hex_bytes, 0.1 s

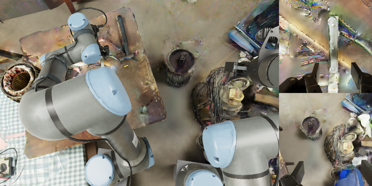R 278 570 253, 8 89 45, 99 -1 -15, 88. L -289 920 494, 0 100 0, 98 0 18, 53. Camera 975, -8 95 31, 100 8 0

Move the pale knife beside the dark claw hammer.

8008008008008008000008027FE87B80080080064D
